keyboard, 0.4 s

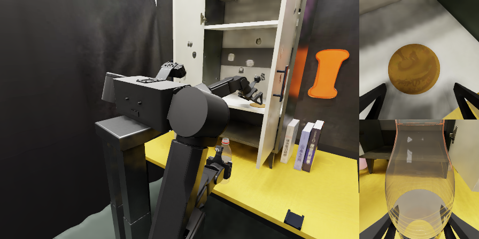R 205 496 788, 53 14 84, 84 -1 -53, 59. L 436 292 1117, 66 71 26, 37 0 -93, 99. Base. Camera 663, 0 34 94, 100 0 0

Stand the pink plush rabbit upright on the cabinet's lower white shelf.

R> f4 k1 j1 x11 L> a49 r10 s23 i2 e1 l7
